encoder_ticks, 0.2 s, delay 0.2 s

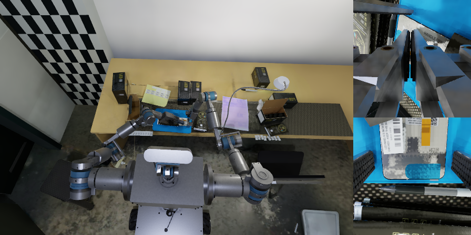R joints 154 -98 -103 -40 18 102 -71, 537 -106 9, 0 17 -99, 100 -3 0, 82. L joints -118 -91 142 -87 -38 62 112, 511 -58 44, 18 -68 -71, -20 68 -70, 1. Camera -129 -25 1307, 48 1 -88, 5 -100 2
3805,938,875,1589,2257,3206,1242,82,706,1015,3667,1061,1613,2757,3321,1

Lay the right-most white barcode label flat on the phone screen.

3805,938,875,1589,2257,3206,1242,84,702,1008,3668,1075,1610,2752,3328,0
